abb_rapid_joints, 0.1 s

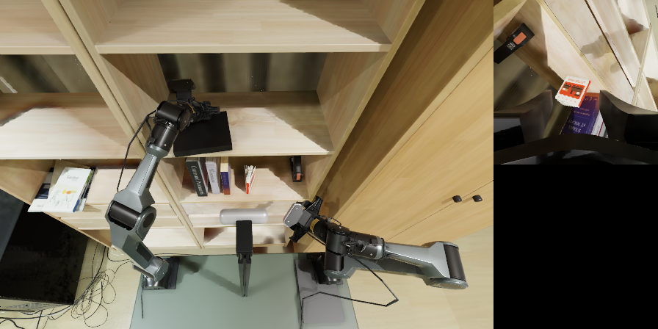R joints 74 38 -25 -40 57 29, 156 -185 158, 65 29 -71, -71 58 -41, 55. L joints -26 98 -117 13 64 -25, 437 135 378, 78 -14 -61, 8 99 -13, 53. Camera -155 0 917, 56 -2 -83, -3 -100 1
T_ROB_R: MoveAbsJ [74.4,37.8,-25.4,-40.0,57.3,29.4], vmax, fine, tool0;
T_ROB_R: g_MoveTo 55.2;
T_ROB_L: MoveAbsJ [-25.7,97.9,-116.5,13.2,63.5,-25.0], vmax, fine, tool0;
T_ROB_L: g_MoveTo 52.6;

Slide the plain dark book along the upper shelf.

T_ROB_R: g_MoveTo 55.6;
T_ROB_L: MoveAbsJ [-27.1,97.3,-112.5,13.1,68.0,-27.6], vmax, fine, tool0;
